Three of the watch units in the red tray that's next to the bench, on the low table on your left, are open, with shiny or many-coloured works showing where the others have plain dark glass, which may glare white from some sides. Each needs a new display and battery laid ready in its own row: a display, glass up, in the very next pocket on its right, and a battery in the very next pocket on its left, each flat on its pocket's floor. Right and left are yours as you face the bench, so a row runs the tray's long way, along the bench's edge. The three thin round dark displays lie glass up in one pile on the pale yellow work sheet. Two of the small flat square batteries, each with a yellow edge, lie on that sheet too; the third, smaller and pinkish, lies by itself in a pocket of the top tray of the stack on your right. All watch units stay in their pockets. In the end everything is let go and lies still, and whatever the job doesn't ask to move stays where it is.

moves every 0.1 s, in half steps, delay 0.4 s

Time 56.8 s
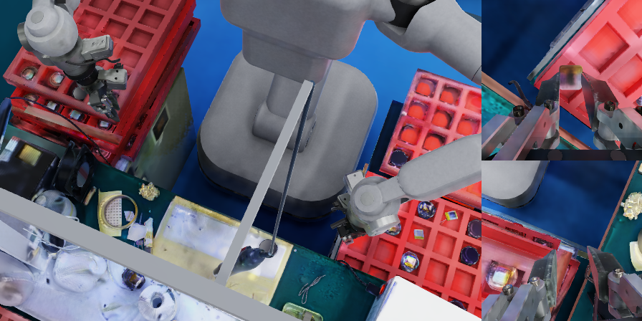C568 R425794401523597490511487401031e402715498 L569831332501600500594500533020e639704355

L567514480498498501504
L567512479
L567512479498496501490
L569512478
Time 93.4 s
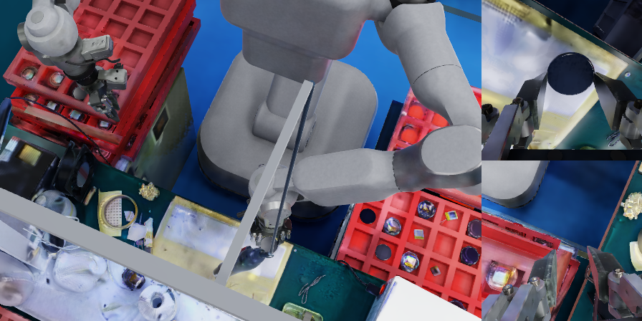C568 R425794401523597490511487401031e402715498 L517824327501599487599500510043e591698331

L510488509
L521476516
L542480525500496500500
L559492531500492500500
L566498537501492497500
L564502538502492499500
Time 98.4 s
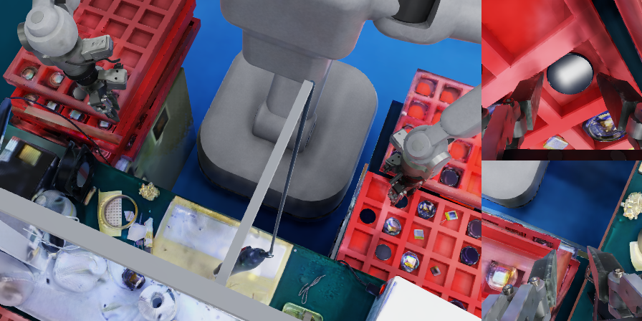C568 R425794401523597490511487401031e402715498 L611859367507599489585500553049e663720403

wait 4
L500488500
L499476503
L495468504
L495466508
L493446509
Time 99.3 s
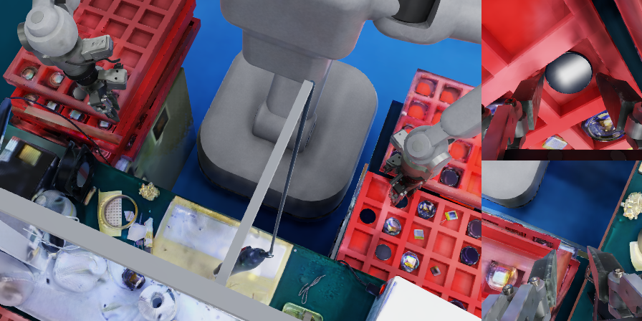C568 R425794401523597490511487401031e402715498 L612859367507599490585499553049e663720403

L494426511
L488406509
L488398507
L486418503
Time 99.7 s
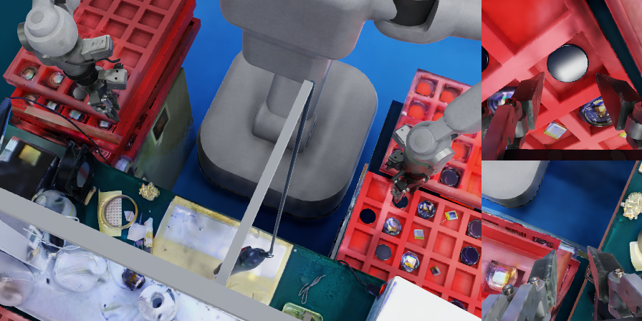C568 R425794401523597490511487401031e402715498 L612853368508599490585499553049e664715406

L490440502
L494468502
L496488501
hold
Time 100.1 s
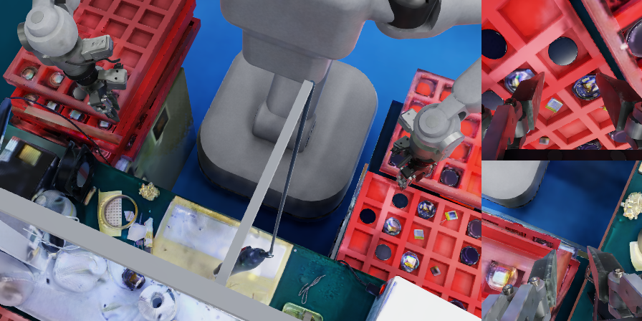C568 R425794401523597490511487401031e402715498 L610834370507599490585499553049e664712426

hold
hold
hold
hold
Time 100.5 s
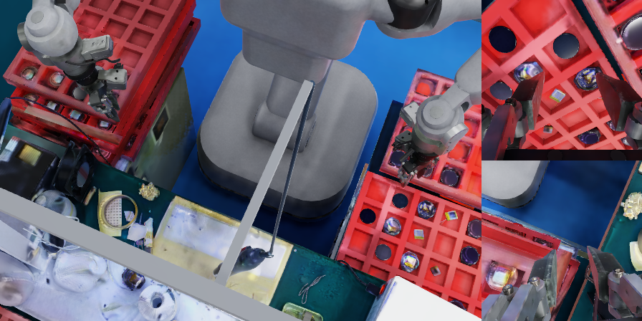C568 R425794401523597490511487401031e402715498 L610830370507599489585500553049e664711431

hold
hold
hold
hold
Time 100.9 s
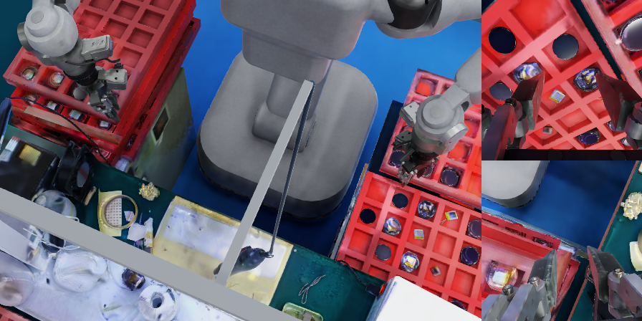C568 R425794401523597490511487401031e402715498 L610830371507599489585500553049e664711431

hold
hold
hold
hold
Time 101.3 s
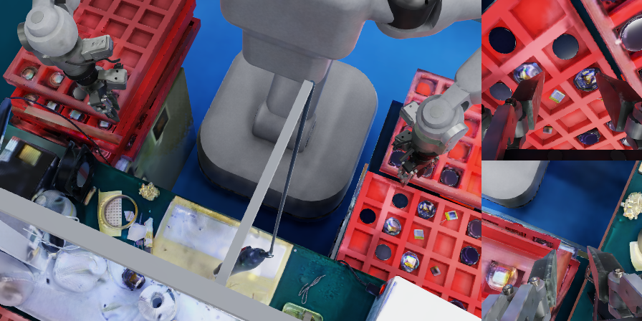C568 R425794401523597490511487401031e402715498 L610830371507599489585500553049e664711431

hold
hold
hold
hold
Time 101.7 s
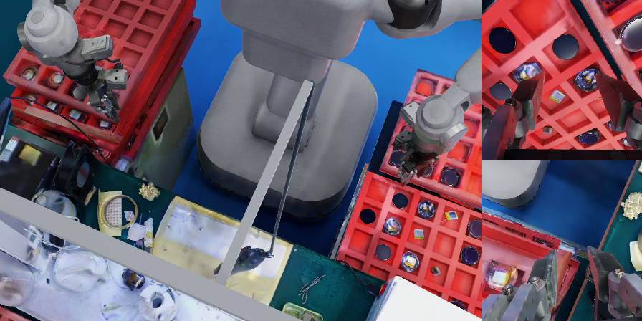C568 R425794401523597490511487401031e402715498 L610830371507599489585500553049e664711431

done
